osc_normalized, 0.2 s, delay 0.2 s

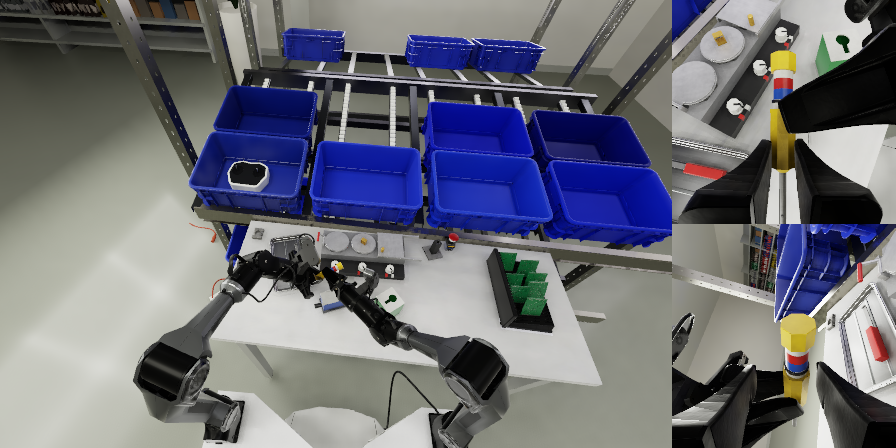R 342 46 204, 71 70 -4, 18 -24 -95, 47. L 335 81 196, 31 -57 -76, -90 -44 -3, 19. Camera -57 22 953, 62 1 -79, 6 -100 3

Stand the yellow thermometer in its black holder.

[0.004, 0.004, -0.002, -0.010, 0.005, -0.001, 0.08, 0.000, 0.000, 0.000, 0.000, 0.000, 0.000, 1.00]
